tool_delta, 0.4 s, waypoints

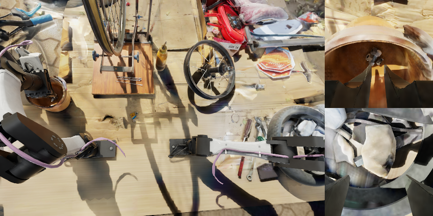R 763 618 -24, 44 89 14, 29 1 -96, 85. L -387 639 221, -6 95 31, 98 -1 20, 19. Camera 712, 12 96 26, 99 -12 0

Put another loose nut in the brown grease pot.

R500500500500500500499 L500497497501502500499
